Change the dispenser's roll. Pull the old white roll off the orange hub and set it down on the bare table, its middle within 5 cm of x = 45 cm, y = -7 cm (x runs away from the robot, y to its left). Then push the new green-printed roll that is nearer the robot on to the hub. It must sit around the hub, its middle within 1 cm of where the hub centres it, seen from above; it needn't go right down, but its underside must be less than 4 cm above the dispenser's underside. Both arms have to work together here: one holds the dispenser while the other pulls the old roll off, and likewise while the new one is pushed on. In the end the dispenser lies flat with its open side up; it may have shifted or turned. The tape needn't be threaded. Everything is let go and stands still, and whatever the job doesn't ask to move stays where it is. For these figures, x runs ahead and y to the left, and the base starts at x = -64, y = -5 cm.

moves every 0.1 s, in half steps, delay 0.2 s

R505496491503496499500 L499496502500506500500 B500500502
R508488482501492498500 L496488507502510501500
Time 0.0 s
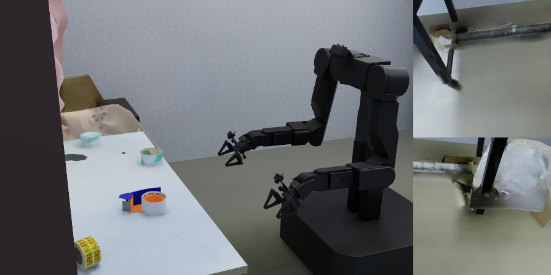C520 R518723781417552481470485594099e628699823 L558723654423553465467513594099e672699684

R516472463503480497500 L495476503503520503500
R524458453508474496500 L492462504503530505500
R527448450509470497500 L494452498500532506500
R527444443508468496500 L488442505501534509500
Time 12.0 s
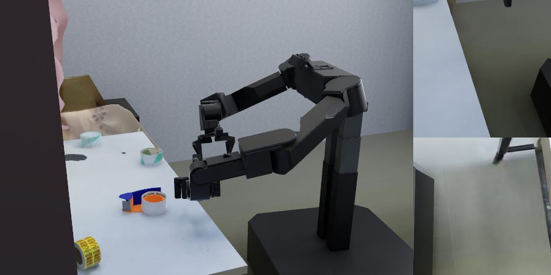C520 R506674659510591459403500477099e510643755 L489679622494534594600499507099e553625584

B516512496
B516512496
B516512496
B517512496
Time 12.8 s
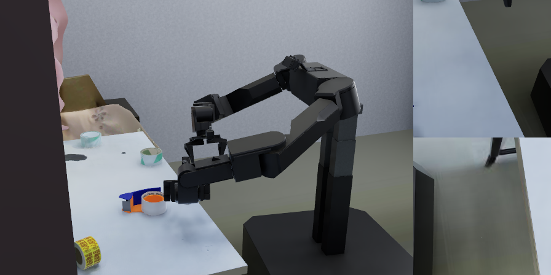C520 R499674653509591459402500479099e504643750 L481679617495534594600499506099e545625578

B516512496
B516512497
B516512497
B517512497
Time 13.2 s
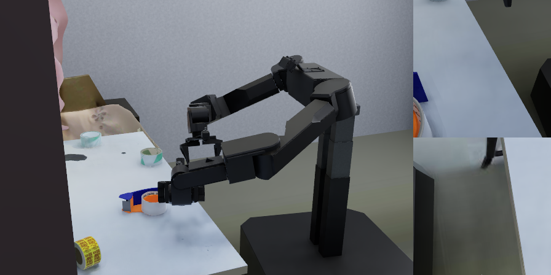C520 R495674651509591459402500479099e501643747 L477679615496534594600499505099e540625575

B517512496
B517512496
B517512496
B517512496
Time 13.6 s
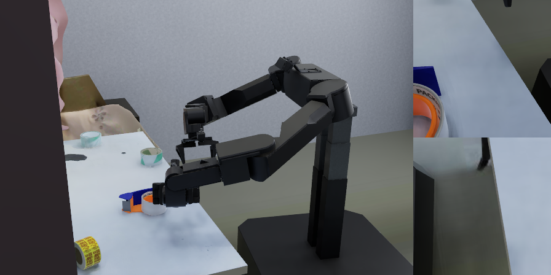C520 R491674648509591459402500480099e498643745 L473679612496534594600499504099e536625572

B517512496
B517512496
B516512496
B516512496
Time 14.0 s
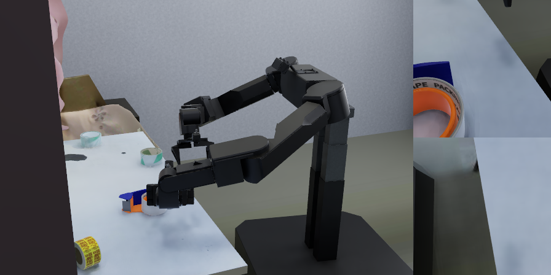C520 R487674646508591459402500481099e495643742 L469679610497534594600499504099e532625569

B516512496
B517512497
B517512497
B517512496
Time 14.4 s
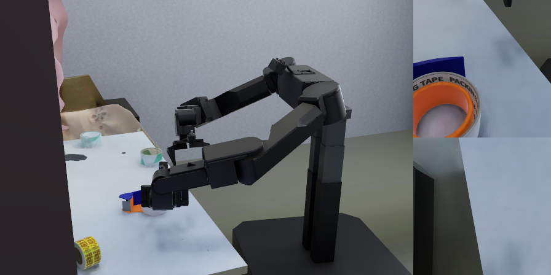C520 R484674643508591459402500481099e492643739 L465679607498534594600499503099e527625566

B517512496
B517512496
B516512496
B516512496
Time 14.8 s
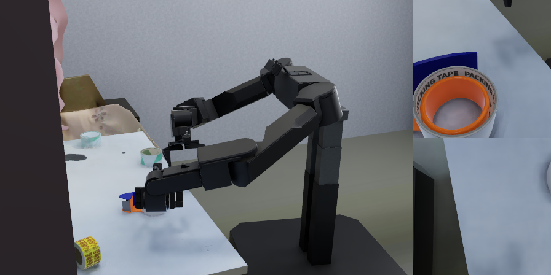C520 R480674641508591458402500482099e489643737 L461679605498534594600499502099e523625563

B516512496
B517512496
B517512496
B517512496
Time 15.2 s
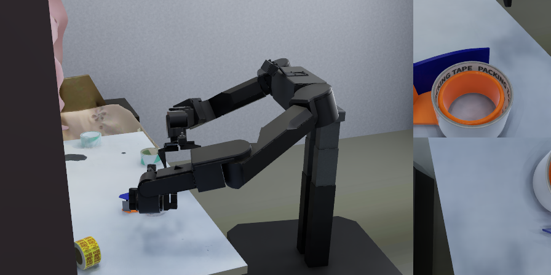C520 R476674638508591458401500483099e486643734 L457679603499534594600499501099e518625561

B517512497
B516512497
B516512496
B516512496
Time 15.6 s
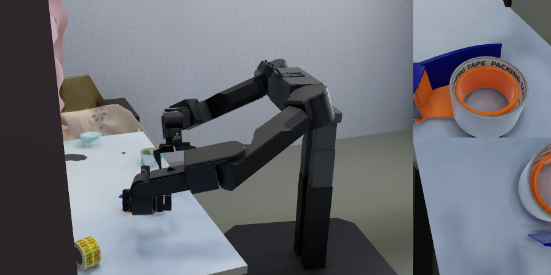C520 R472674636507591458401500484099e482643732 L452679600500534594600499501099e514625558

B517512496
B517512496
B517512496
B517512496
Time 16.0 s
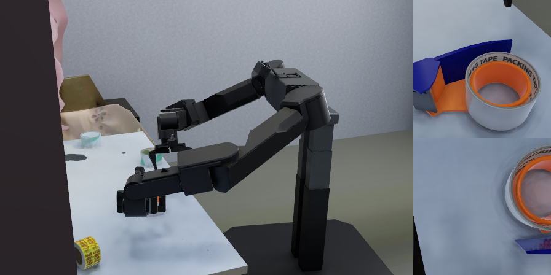C520 R468674633507591458401500484099e479643729 L448679598500534594600499500099e509625555

B517512496
B516512497
B516512497
B516512496
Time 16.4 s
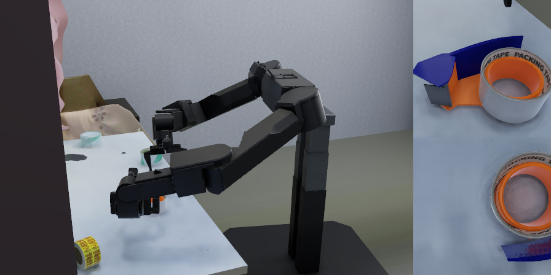C520 R464674631507591458401500485099e476643727 L444679596501534594600499499099e505625552

B517512496
B517512496
B517512496
B513509497
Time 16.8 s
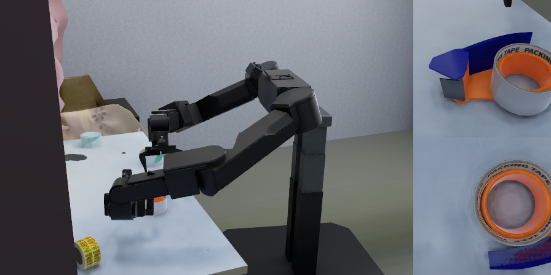C520 R460674629506591458401500486099e473643724 L440679594502534594600499499099e501625550

B508506498
B504503499
hold
hold
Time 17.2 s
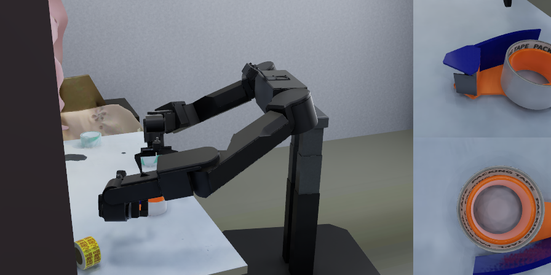C520 R458674627506591458401500486099e470643723 L437679592502534594600499498099e497625548

hold
R499504494500502502500 L494504515500502500479
R495510489 L488508533500502500479
R496516479500504500500e489476489 L480516554500502500476
R493522475500508500500e486468484 L475518566504502500487
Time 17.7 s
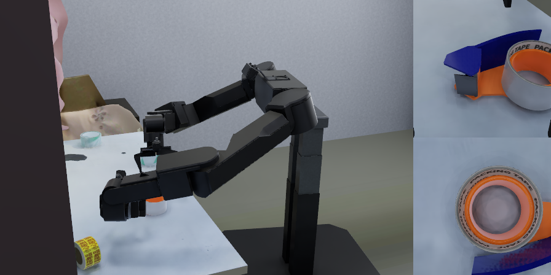C520 R457674627505591458401500487099e470642723 L436680595503536593600499497077e496626550

R490516483504504504500 L478518558504502500494e469506545
R494510483502504502500 L488524551e478510536
R498512482 L496532534494500497500
R504508478e492480483 L492518533
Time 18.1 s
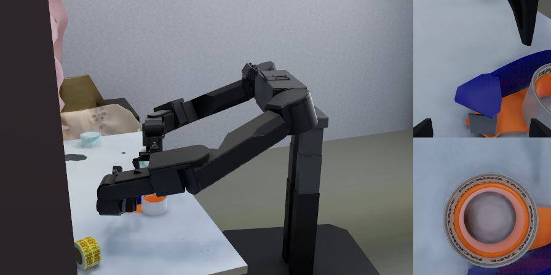C520 R455678625503591458400499492099e469638721 L432683608506535594600500494063e491628557

R506506483e489474487 L498518522
R501500492 L500514522
R499496492 L500512518
R503500494 L500510522
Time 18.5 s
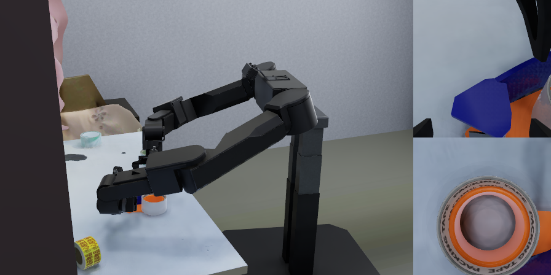C520 R455679623502591458400499492099e468636720 L431685613506536593600500494063e489629561

R503500492 L502510522
R503500492e494480495 L502508520
R503498494e492476495 L502506514e495498506
R498496500 L502506514e495496506
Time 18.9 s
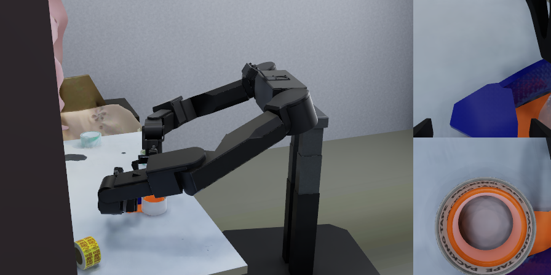C520 R456679622503590457400500493099e467635720 L431687616505536593600500495063e489631562

L507518507494502497500
L500502514
L501498512
L501498510
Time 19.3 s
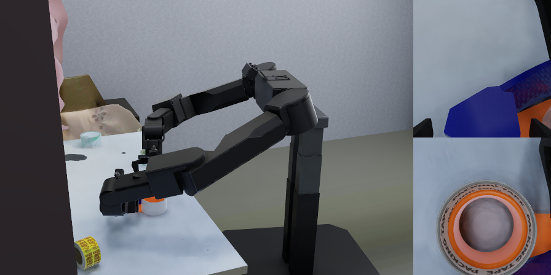C520 R455679622502591459400499492099e467633719 L432689618504535594600499496063e488631562

L501496508
L501496506
L501494506
L501494508
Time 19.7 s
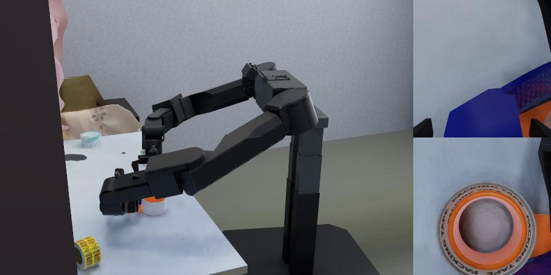C520 R455679622502591458400499492099e467633719 L432689618505535593600499496063e488631563

L501496506
L504498504
L504500504
L502500504
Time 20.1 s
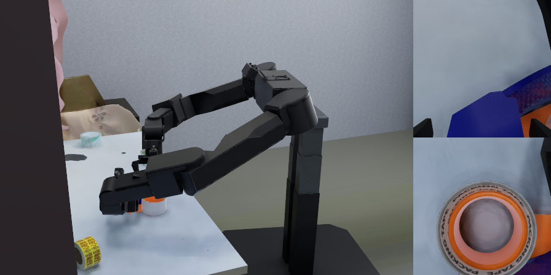C520 R455679622502591458400499492099e467633719 L431688618504534594600499496063e488631562

L504500504
L504502502
L504500504
L504502502
L504502504
L502502502
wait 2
R500502498 L502500502498502500462
R500504498 L504500502498502500462
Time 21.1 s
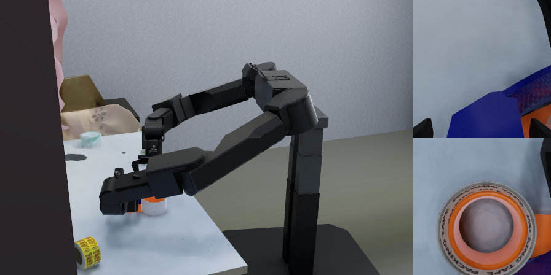C520 R455679622502591458400499492099e467633719 L431688618504534594600499496063e488631562

R501514488 L502498502500500500477
R502526482 L504498502500502500484
R502536480 L504500500500500500484
R502538486 L502500498500500502484
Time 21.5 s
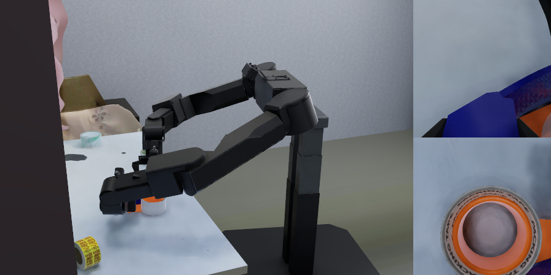C520 R456679620502590457400498491099e467633718 L431688619504534594600499496043e488632563

R501536494 Le498490500
R500530496 L502502496e496488502
R498526496 L505506492494502499490
R500528496 L497500494
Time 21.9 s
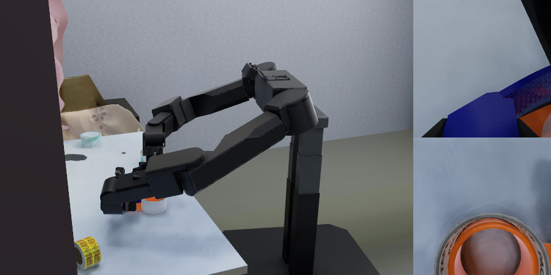C520 R456683617502590457400499491099e467635715 L432688621505532595600499495043e488631563

R500528496 L496498496
R500522498 L496500496
R500522498 L498500496
R500524498 L498500496
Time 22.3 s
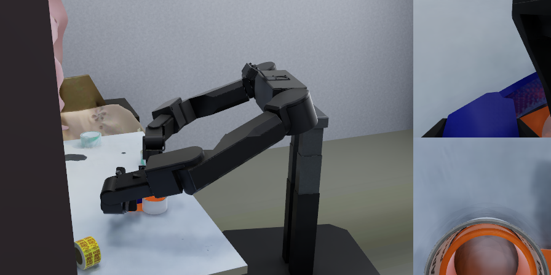C520 R456686616502591458400499492099e467636714 L432688620506534594600499494043e488631563

R502522500 L498500496
R502518502 L498500496
R500514502 L498500496
R500512502
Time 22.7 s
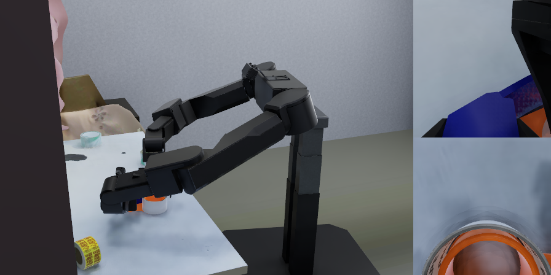C520 R456687616502591458400499492099e467637713 L432688621506534594600499494043e488630563

R500512502
R502510500
R500506500
hold
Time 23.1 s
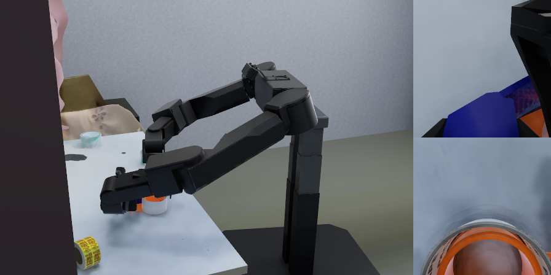C520 R456689616503591458400499492099e467637713 L432688620505534594600500494043e488630563

hold
hold
R500500500500502500468
R498500500500502500468
R500496500498500500482
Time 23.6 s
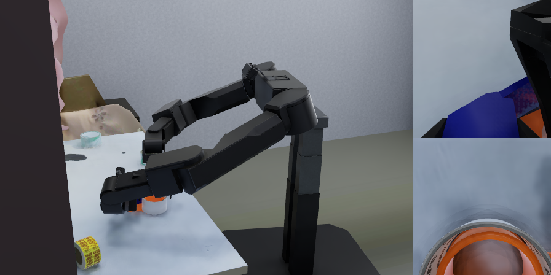C520 R456689616502591458400499493085e467638713 L432688620505534594600500494043e488630563

R500492500498500500486
R500480500500500500486
R500466500500500500486
R500446500
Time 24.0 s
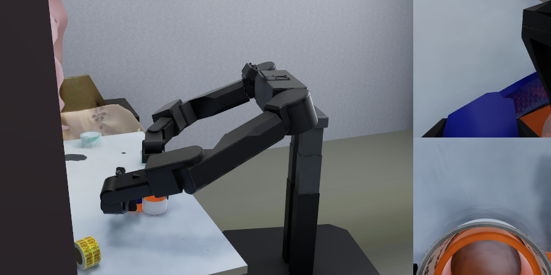C520 R456689616502591458400499493082e467637713 L432688620505534594600499494043e488630563

R498432500
R498418502496496504490
R495418506
R483432530498502504490
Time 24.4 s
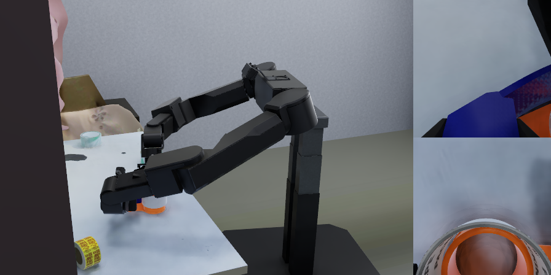C520 R456680616504591459400501493082e466634714 L432688620505534594600500495043e488630563

R474446552
R464470577
R457484584498506502490e506466575
R461488578498506502490e509466569
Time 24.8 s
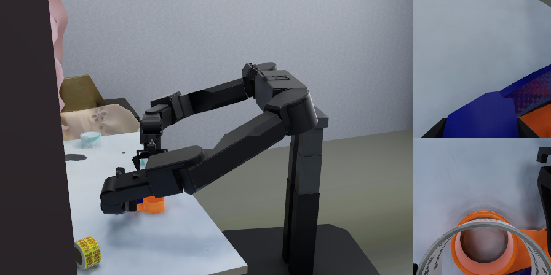C520 R453672622503591459400500492082e466629719 L432688620505534594600500495043e488630563

R461490580504504504490
R466492577500504502490
R465494579500506502490
R459492584500508502490
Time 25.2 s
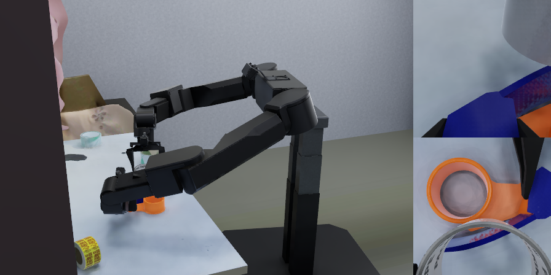C520 R447672635503591458400500493082e468625730 L432688620505534594600500495043e488630563

R459492582500508502490
R457490578500508502490
R453490581500510500490
R451488583500510502490
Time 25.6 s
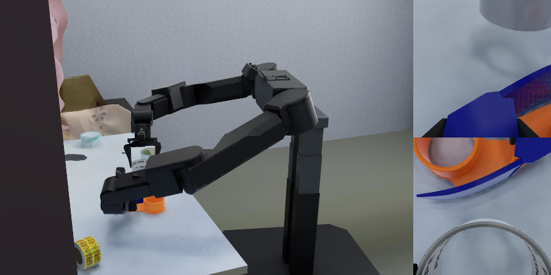C520 R442673649503591459400500494082e471624740 L432688620505534594600500495043e488630563

R449486585500510502490
R451488585500510502490
R451488583498512502490
R453490583500512502490
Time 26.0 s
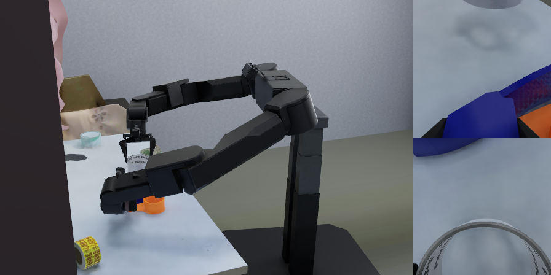C520 R436674662503591459400501495082e473623747 L432688620505534594600500495043e488630563

R455506580500510504490
R456518572500510504490
R470516555500510500490
R482530538500508500490
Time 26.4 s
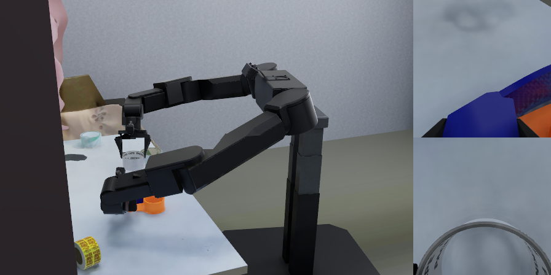C520 R430675674501591458400499497082e476622751 L432688620505534594600500495043e488630563

R489538527
R491538525500506498490
R492528521
R490518515
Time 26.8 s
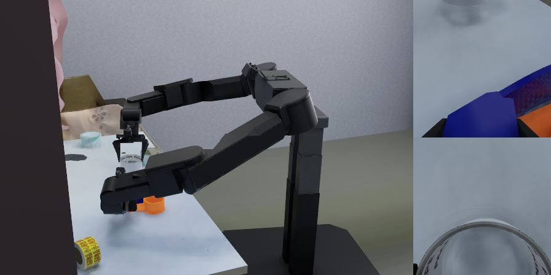C520 R428683678501591458400500499082e477625752 L432688620505534594600500495043e488630563

R493514511
R493512511
R493510509e506516505
R493510507e506516503
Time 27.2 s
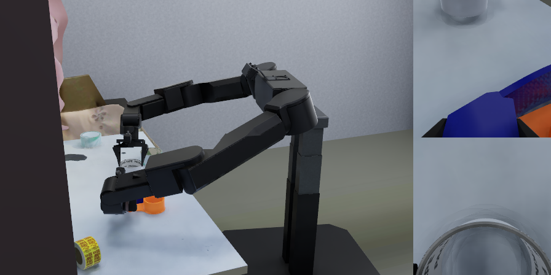C520 R428687680500591458400500500082e477627752 L432688620505534594600500495043e488630563

R496508502
R496506500
R496502498
R496502500
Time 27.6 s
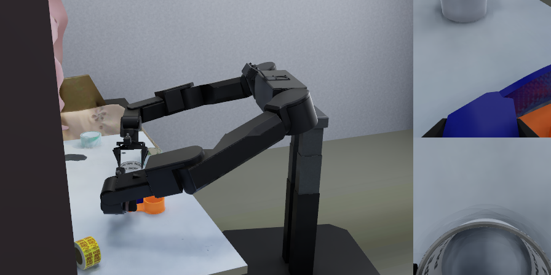C520 R427689681500591458400500501082e478629753 L432688620505534594600500495043e488630563

hold
hold
hold
R498502500500502500519
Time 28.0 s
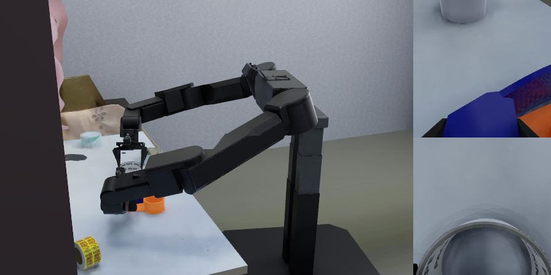C520 R427689680500591458400500501082e478630753 L432688620505534594600500495043e488630563

R498502500500502500519
R500500500500500500514
hold
R498496500
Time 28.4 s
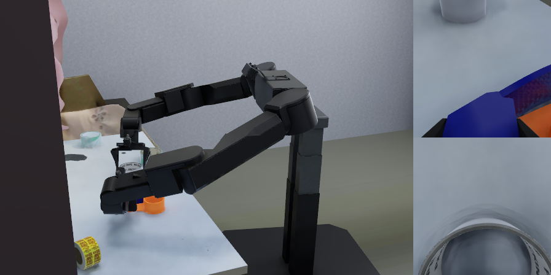C520 R427690680500591458400500501099e478630752 L432688620505534594600500495043e488630563

R498496500
R498496500
R498494500
R498496502
R500480504
R499462510
R501440524
R504430541
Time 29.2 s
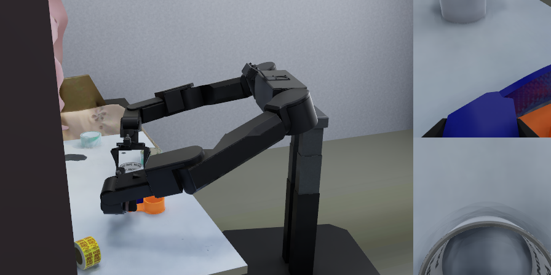C520 R427688680500591458400501501099e478628754 L432688620505534594600500495043e488630563

R513452568
R519476581
R524492573
R527498569
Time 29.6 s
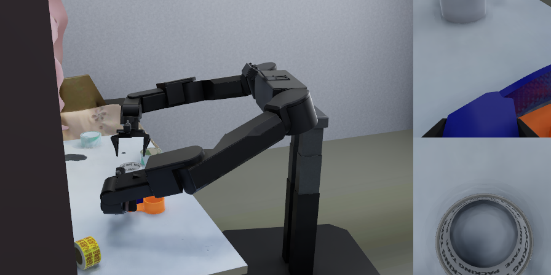C520 R428678690499591458400499501099e481623759 L432688620505534594600500495043e488630563

R531502568
R532508578
R524508559
R522506557
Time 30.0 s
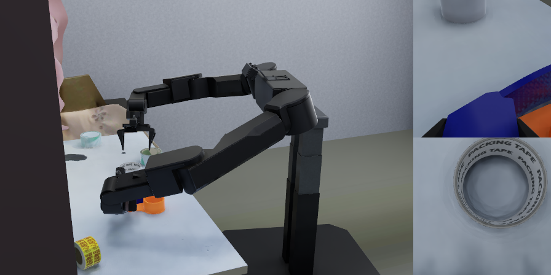C520 R432678702499590457400500501099e488622768 L432688620505534594600500495043e488630563

R528504559
R531508582e550504544
R523508563e539506532
R519506550
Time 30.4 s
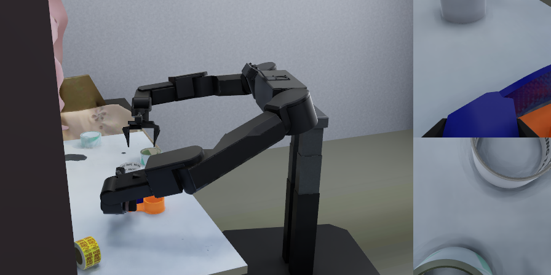C520 R436678713499590457400499500099e493621773 L432688620505534594600500495043e488630563

R519504546
R518504556
R519506552
R514504540
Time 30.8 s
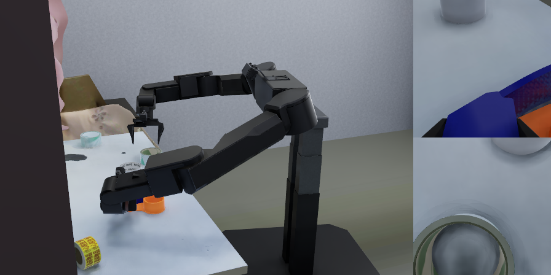C520 R439679721500590457400500500099e498622778 L432688620505534594600500495043e488630563

R511504531
R511506531
R511506533
R510506535
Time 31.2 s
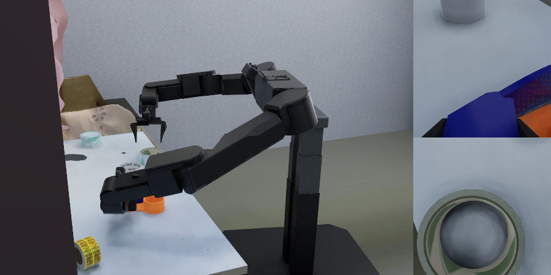C520 R440679724500590457400499499099e501621780 L432688620505534594600500495043e488630563

R508504535
R509504533
R507504529
R507504525
